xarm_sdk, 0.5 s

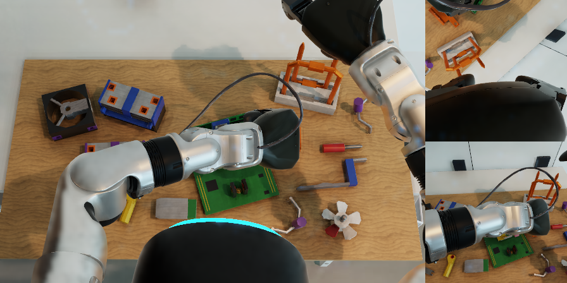R 423 -89 249, 38 25 -89, 47 78 42, 51, tips -32 53 137, -33 112 128, -56 40 57. L 318 -28 62, 28 38 -88, 14 -93 -35, 6, tips -1 77 128, 3 89 130, 43 42 57. Camera 0 0 859, 38 4 -92, 9 -100 -1
right.set_servo_cartesian([423.3, -88.7, 248.9, 154.6, 10.2, 144.2])
right.set_gripper_position(458)
right.move_thumb(-31.6, 52.8, 136.8)
right.move_index(-32.7, 111.5, 128.3)
right.move_middle(-56.3, 40.4, 56.8)
left.set_servo_cartesian([318.0, -27.9, 62.1, -158.4, -18.5, 1.7])
left.set_gripper_position(54)
left.move_thumb(-1.4, 76.9, 128.1)
left.move_index(2.6, 89.1, 130.5)
left.move_middle(43.5, 42.1, 57.1)

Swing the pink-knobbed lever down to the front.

right.set_gripper_position(505)
right.move_thumb(-31.5, 53.4, 136.7)
right.move_index(-32.6, 111.1, 128.3)
left.set_servo_cartesian([305.2, -34.5, 46.6, -158.3, -18.5, 1.5])
left.set_gripper_position(28)
left.move_thumb(-1.4, 76.7, 128.2)
left.move_index(2.6, 89.3, 130.6)
